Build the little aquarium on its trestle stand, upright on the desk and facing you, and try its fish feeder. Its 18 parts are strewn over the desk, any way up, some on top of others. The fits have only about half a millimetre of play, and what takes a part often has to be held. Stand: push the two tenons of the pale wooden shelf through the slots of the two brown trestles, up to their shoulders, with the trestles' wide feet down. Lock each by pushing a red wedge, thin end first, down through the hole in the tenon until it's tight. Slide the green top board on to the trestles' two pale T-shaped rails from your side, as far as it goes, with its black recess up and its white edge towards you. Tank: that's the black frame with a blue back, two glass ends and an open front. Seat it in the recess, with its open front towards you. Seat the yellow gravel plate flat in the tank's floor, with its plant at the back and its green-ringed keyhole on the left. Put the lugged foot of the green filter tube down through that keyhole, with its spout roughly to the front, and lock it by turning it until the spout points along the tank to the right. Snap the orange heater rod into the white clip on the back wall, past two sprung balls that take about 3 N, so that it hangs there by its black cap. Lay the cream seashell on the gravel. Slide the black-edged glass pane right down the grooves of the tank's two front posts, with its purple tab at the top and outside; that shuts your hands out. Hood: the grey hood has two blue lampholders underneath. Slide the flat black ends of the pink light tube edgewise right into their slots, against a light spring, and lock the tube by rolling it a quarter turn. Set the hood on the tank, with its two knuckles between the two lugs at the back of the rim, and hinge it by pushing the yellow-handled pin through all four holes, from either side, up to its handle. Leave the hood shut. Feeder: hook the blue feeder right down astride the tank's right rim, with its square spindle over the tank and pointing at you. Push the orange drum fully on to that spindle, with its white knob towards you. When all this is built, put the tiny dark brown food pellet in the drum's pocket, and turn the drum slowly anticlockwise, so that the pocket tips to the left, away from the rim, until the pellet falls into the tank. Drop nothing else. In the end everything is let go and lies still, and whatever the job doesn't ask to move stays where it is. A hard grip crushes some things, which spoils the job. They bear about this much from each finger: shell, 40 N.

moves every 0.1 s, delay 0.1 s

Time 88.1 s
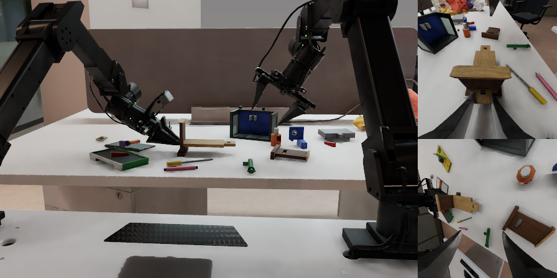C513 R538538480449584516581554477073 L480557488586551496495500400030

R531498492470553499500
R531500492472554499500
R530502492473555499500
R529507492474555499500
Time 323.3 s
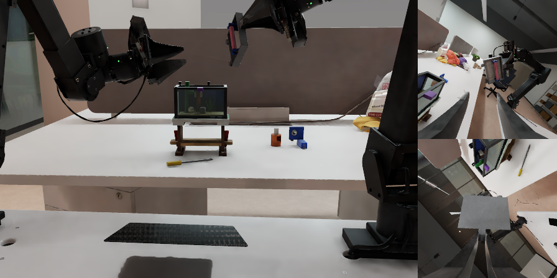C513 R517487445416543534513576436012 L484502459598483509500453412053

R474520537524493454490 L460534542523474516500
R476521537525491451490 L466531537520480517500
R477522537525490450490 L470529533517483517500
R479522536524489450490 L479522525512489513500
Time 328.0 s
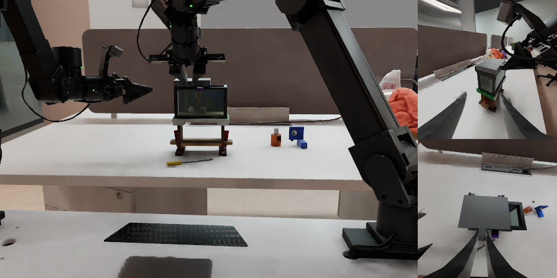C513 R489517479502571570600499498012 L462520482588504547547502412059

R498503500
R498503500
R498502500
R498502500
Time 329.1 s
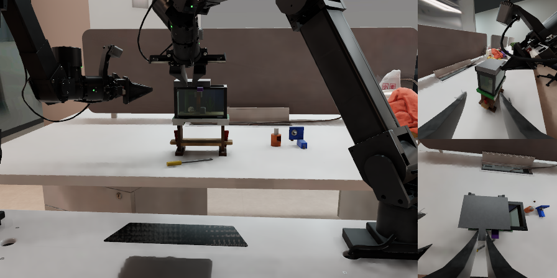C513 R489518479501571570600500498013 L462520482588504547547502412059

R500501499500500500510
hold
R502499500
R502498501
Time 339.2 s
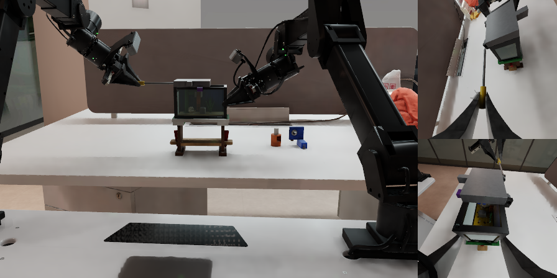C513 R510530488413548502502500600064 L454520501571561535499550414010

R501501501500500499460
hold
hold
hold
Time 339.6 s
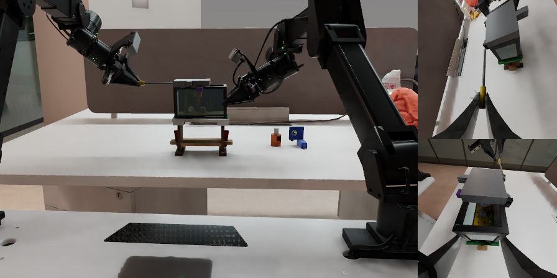C513 R510530488413550502502500600064 L454520501571561535499550414010

hold
hold
hold
hold
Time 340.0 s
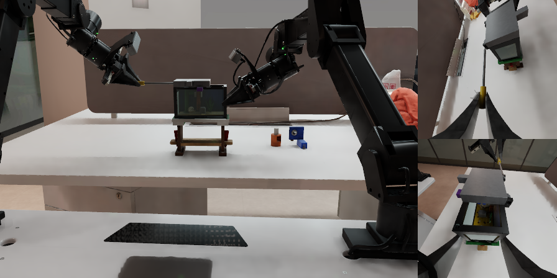C513 R510530488413549501502500600064 L454520501571561535499550414010

hold
L502501500500501500490
L504501500500502499490
L504501500
L503500500
hold
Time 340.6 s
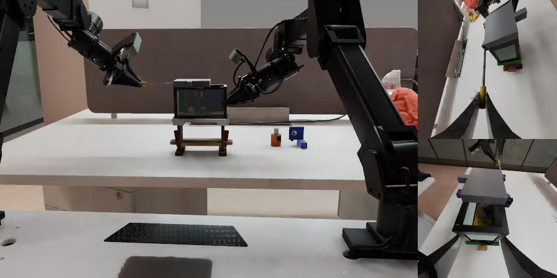C513 R510530488413549501502500600064 L455520500572561533498550413010

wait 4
L501500501
L502500501
L504500500
L504500500
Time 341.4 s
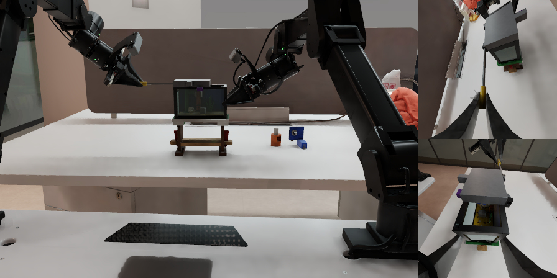C513 R510530488413549501502500600064 L456520500573560533498550414010

L504500500
L506501500
L508501499
L508500499
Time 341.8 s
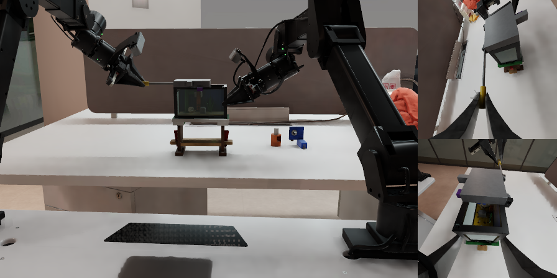C513 R510530488413549501502500600064 L458520501572561533497551414010

L508500499
L504500499
L502500499
hold
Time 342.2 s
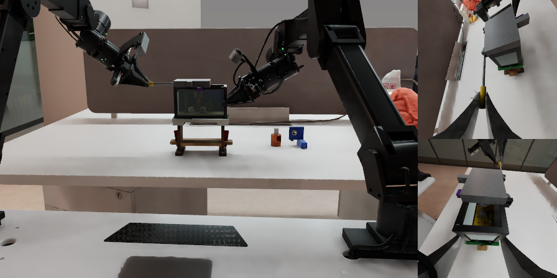C513 R510530488413549501502500600064 L460520500572561533497551414010

hold
L503500499
L506500499
L506500499
L504500499
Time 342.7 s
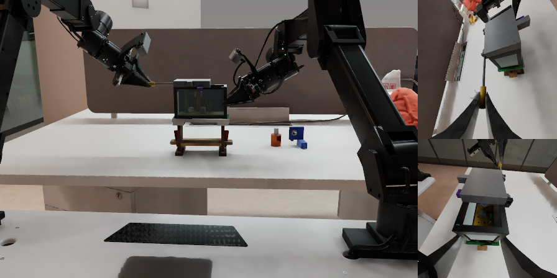C513 R510530488413549501502500600064 L461520500573560533497550414010

L505500499
L507500499
L511500499
L513500499
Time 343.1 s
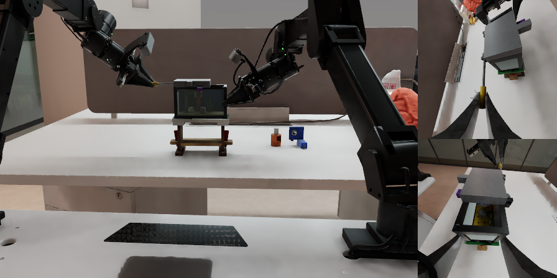C513 R510530488413549501502500600064 L464520500573560533498550414010

L515500499
L515500499
L516500499
L516500499
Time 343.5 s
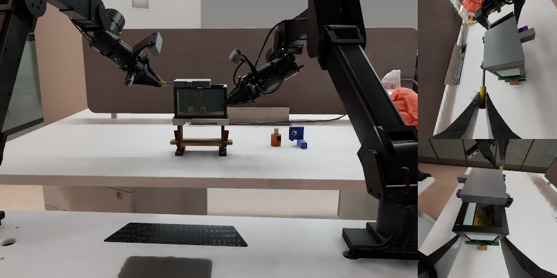C513 R510530488413549501502500600064 L470520500572561534498551414010

L511500499
L509500499
L509501499
L511500499
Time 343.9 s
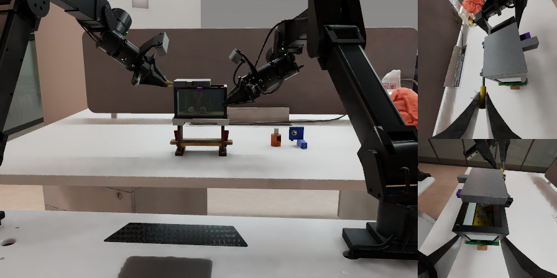C513 R510530488413549501502500600064 L473520500572561534498551414010

L508500499
L507500499
L508500499
L509500499
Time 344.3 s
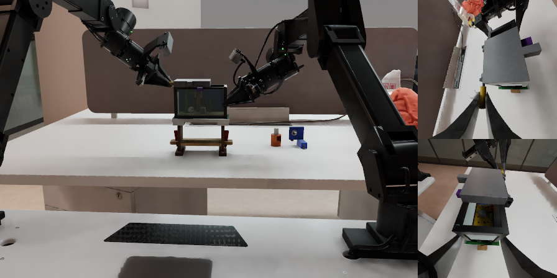C513 R510530488413549501502500600064 L476520500572561534498551414010

L509500499
L506500499
L504500499
L503500499
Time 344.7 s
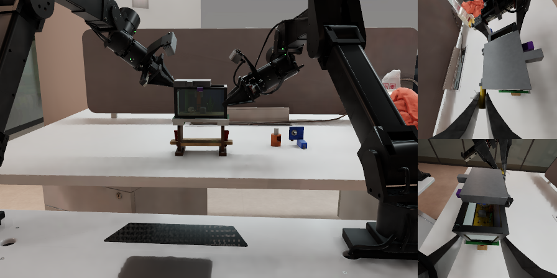C513 R510530488413549501502500600064 L477520500572561534498550414010

L503500499
L502500499
L502500499
L502500499
L502500499
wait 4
R499500500500500500514 L501500499500501500514
R499500500500500500513 L501501499500501500513
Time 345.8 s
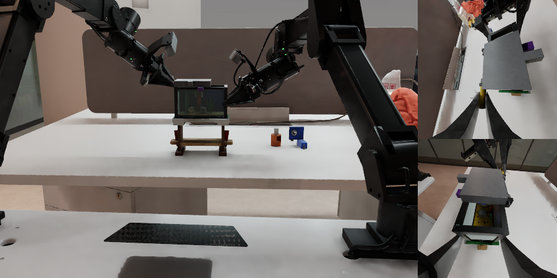C513 R510530488413549502502500600065 L478520500572561534498550414012

R499500500500500500511 L501501499500500500510
R498497497 L497502501
R498497497 L496503501
R498497497 L496502500
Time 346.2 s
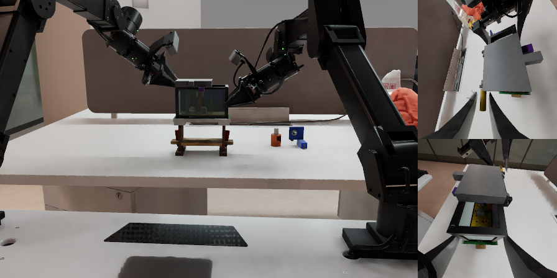C513 R510531489414551503503499600075 L479519499572560533497551414021

R498497498 L497502500
R507494498499501501500 L490497498500498501500
R515491498500503501500 L483491496500497501500
R524490499499506499500 L477483495501495501500
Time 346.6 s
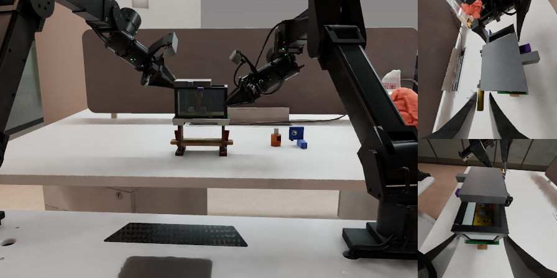C513 R512530488413550502504502600075 L477520498572561532497549413021

R528488502500509497500 L475478494501494500500
R540500504496521489495 L476482484496490487506
R550513506491531481495 L478488473491485475506
R558522512491541479467 L489493473488487467506
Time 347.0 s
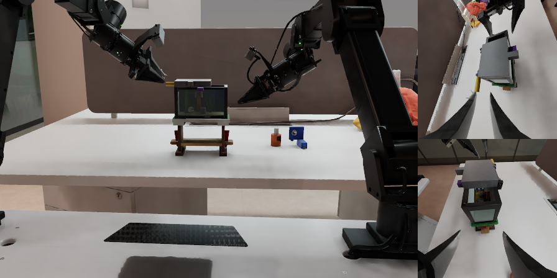C513 R526530487422560517526508596072 L469517489576555536513540410026

R559526513492547481470 L499494478488490465500
R558527515495551485475 L504498483488495469500
R557525516499552488490 L504498486489498474500
R554522517503550493495 L503494492494500481500
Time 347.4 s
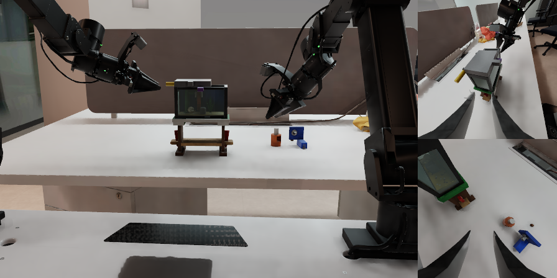C513 R545542488455577546576506564036 L470520480589531534531513406029

R551520517507548496500 L501494496496500487500
R544515518509542498500 L501494498498500491500
R538512518510536499500 L500498499498500493500
R527509519510525500500 L499498501499500495500
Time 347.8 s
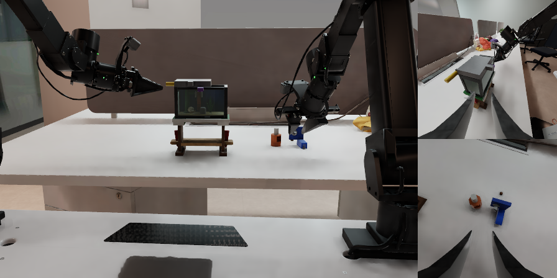C513 R559551491484576563597501523035 L471519477593521531531503405029

R519510518507517500500 L498497504
R512507515505510500500 L497496505
R508503512504505499500 L496497505502498500500
R506499510503503498500 L497497505503498500500
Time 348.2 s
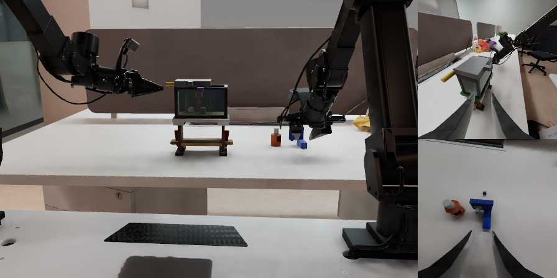C513 R563556495494572569600502506035 L471520476594519529530500405029

R506497509503502498500 L497497505503498500500
R506497507502502498500 L497497504
R505497505502502498500 L498499503
R505497504502502498500 L499499503
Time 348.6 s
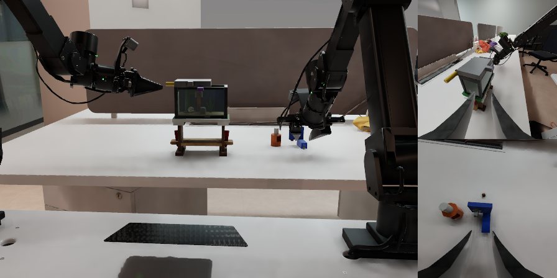C513 R564556497494572569600502506035 L470519477593518531531501405029

R505497504502502498500
R505497504502502498500
R504498503
R502498502
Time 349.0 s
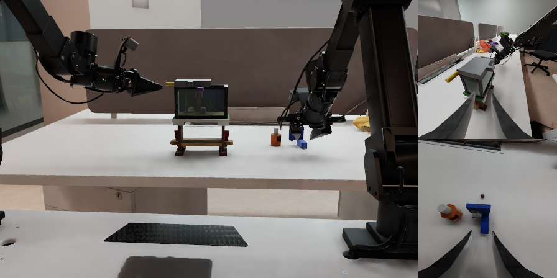C513 R564556497496571570600501505035 L470519477593518531532502405029

R501499501
R501499501
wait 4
R500504503
R501508507
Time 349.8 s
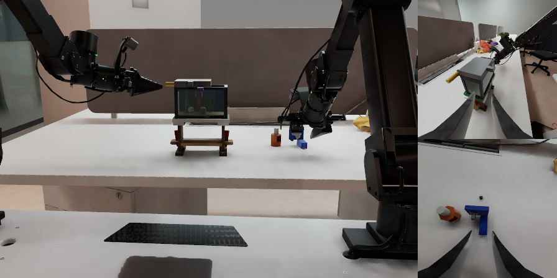C513 R565556498497571571600500504035 L470519478593518532532502405029

R501510509
R500508509
R500506508
R499505507
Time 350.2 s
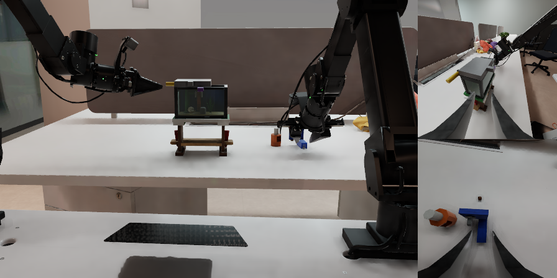C513 R565560501497571570600500504035 L470519478593518532532502405029

R499504506
R499504506
R499504506
R499503504
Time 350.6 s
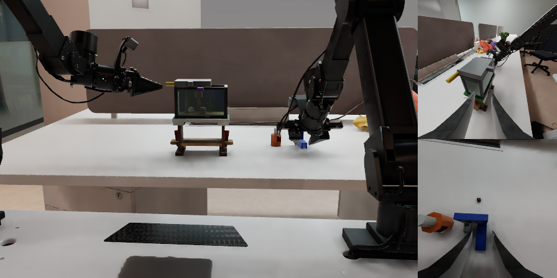C513 R565562503497571570600500504035 L470519478593518532532502405029

R499502503
R499500502501501500465
R499499501501501500465
R499499501500500500479
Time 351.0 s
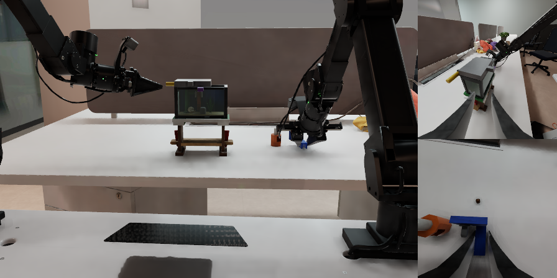C513 R566562504498571571600500503016 L470519478593518532532502405029

R499500500500500500484
R498500500500500500484
R499500500500500500484
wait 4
R500491499
R500483499
R500472499
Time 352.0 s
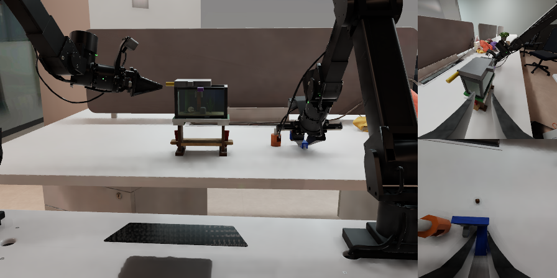C513 R565562503498571570600500503016 L470519478593518532532502405029

R499465501
R492452498500500501490
R485442495499501502490
R471435490498501503490
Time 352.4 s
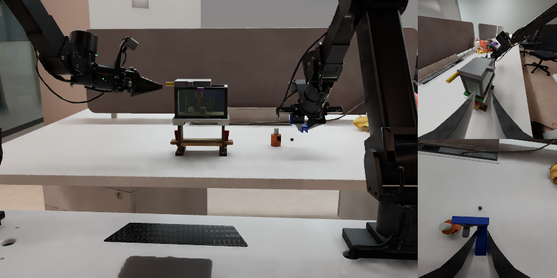C513 R564548503498571570600501503016 L470519478593518532532502405029

R462438486497502504490
R452448481495502505490
R448454479494503506490
R445460478494504506490
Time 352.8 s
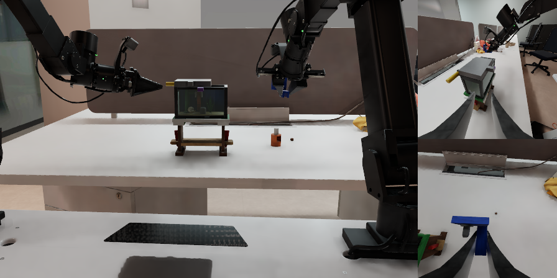C513 R545523499494573568600507501016 L470519478593518532532502405029

R443463478494504506490
R445470478495504505490
R448479480495504504490
R457497483495504503490
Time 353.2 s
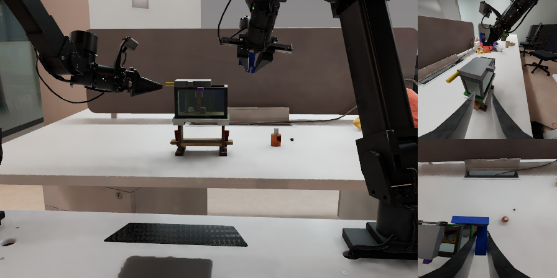C513 R522509492490575565599514499016 L470519478593518532532502405029

R465507486496504502490
R480515492498503501490
R493517497
R501513500
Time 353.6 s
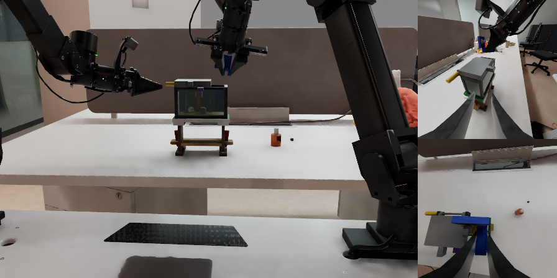C513 R511515488490578562599515496016 L470519478593518532532502405029

R502505501
R502499502
R502497501
R502497501
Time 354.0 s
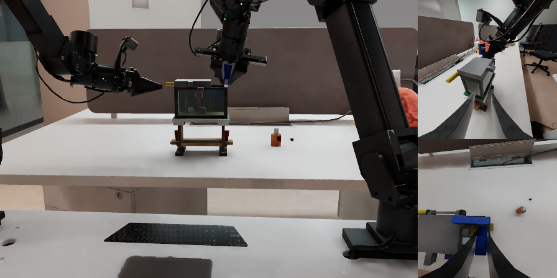C513 R511518488491578562599516495016 L470519478593518532532502405029

R502496500
R502495500
R502495500
R502495500
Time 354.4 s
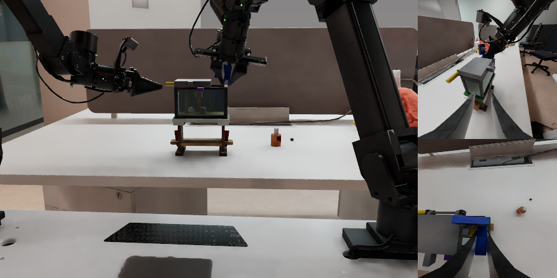C513 R511518488491577563599516495016 L470519478593518532532502405029

R501496500
R501498500
hold
hold
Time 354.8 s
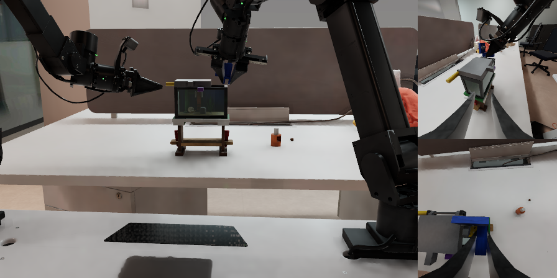C513 R512517488491577563599516495016 L470519478593518532532502405029

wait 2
R501501501
R501503501
R500505501
R499506500
R498504500
R497502500
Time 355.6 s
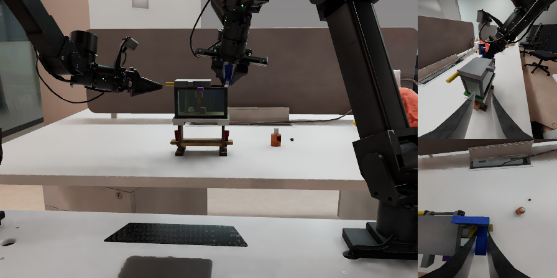C513 R512518489491577563599516495016 L470519478593518532532502405029

R497502500500500499490
R496502500500500498490
R497503501499499493490
R498505501498499489490
